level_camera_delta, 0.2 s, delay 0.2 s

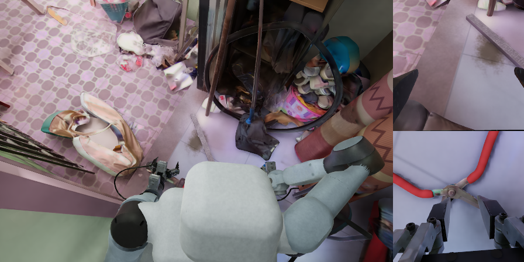R 355 1380 210, -1 99 11, 100 0 5, 34. L -134 1216 300, 18 60 78, 98 -1 -22, 101. Camera 1427, 1 94 35, 100 -1 0

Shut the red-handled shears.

R489489487499472499536
